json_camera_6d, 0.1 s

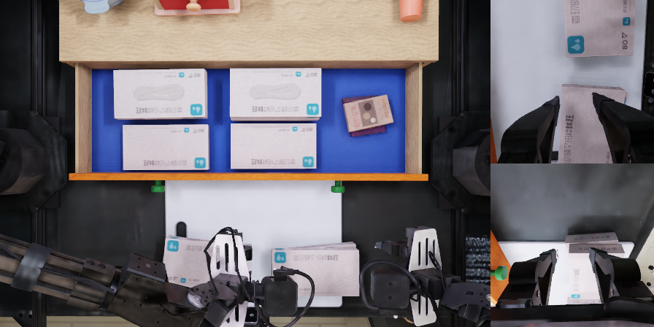R 250 173 668, -33 -1 94, 0 100 2, 34. L 0 180 662, 36 -1 93, 1 100 1, 34. Camera 755, -1 1 -100
{"right": {"position": [0.250, 0.173, 0.668], "rotation": [0.943, -0.009, 0.333, 0.005, 1.000, 0.015], "gripper": 0.034}, "left": {"position": [0.000, 0.180, 0.662], "rotation": [0.935, -0.006, -0.355, 0.011, 1.000, 0.012], "gripper": 0.034}}

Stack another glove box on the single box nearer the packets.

{"right": {"position": [0.260, 0.195, 0.673], "rotation": [0.943, -0.016, 0.331, 0.012, 1.000, 0.015], "gripper": 0.034}, "left": {"position": [0.004, 0.202, 0.676], "rotation": [0.939, -0.001, -0.343, 0.008, 1.000, 0.018], "gripper": 0.034}}
